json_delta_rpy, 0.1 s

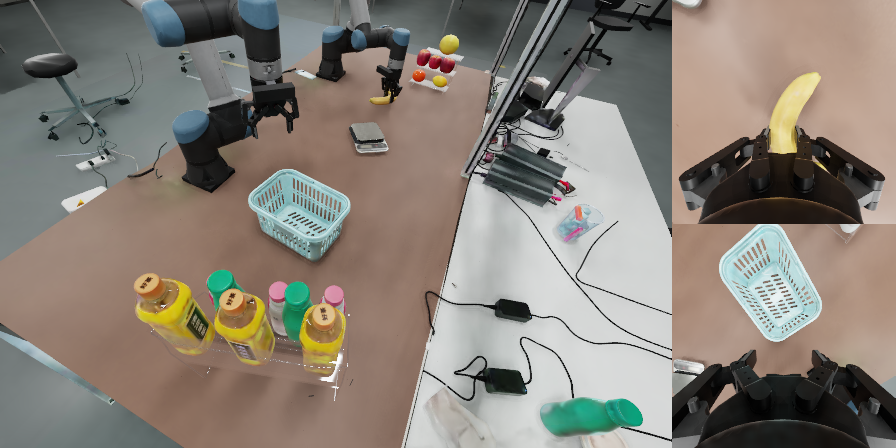R 330 -535 309, -1 0 -100, -66 -75 1, 85. L 426 348 57, 1 0 -100, -87 49 -1, 34. Camera 755 -1085 759, -23 59 -78, 90 43 7

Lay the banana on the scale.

{"left": {"position": {"x": 7.6, "y": -32.1, "z": 5.1}, "rotation": {"roll": -0.1, "pitch": 0.2, "yaw": 2.7}, "grip": 0.00}}
